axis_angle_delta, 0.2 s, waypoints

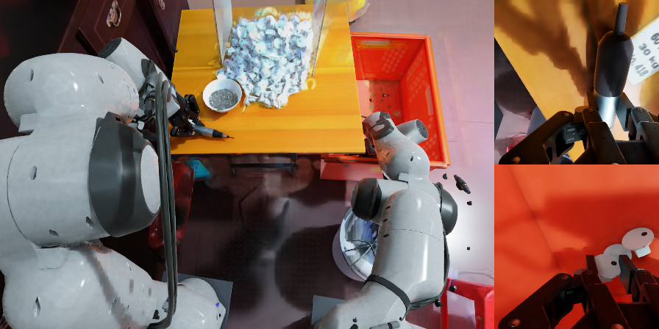R 642 -265 73, 1 49 -87, -38 -80 -45, 29. L 483 271 509, 1 -35 -94, 99 -14 6, 26. Camera 65 1 1310, 37 12 -92, 15 -99 -7

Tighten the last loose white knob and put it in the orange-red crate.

right position: 0.0 -0.1 0.1; rotation: 0.08 0.98 -0.19 0.2; gripper: 0.0
left position: -0.1 -0.1 0.0; rotation: -0.48 0.77 -0.41 0.6; gripper: 0.0
